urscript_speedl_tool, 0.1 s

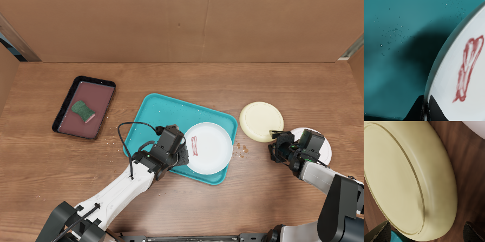R 356 819 288, -19 71 67, 9 70 -71, 60. L 11 771 218, 39 85 37, 90 -43 4, 3. Camera 859, 1 91 40, 100 -1 0

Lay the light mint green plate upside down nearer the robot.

speedl(in_tool([-0.059, -0.064, -0.115, -0.21, -0.12, 0.13]), a=5) # right
rq_move(93) # right
speedl(in_tool([0.033, 0.042, -0.019, -0.03, 0.51, 0.25]), a=5) # left
rq_move(255) # left
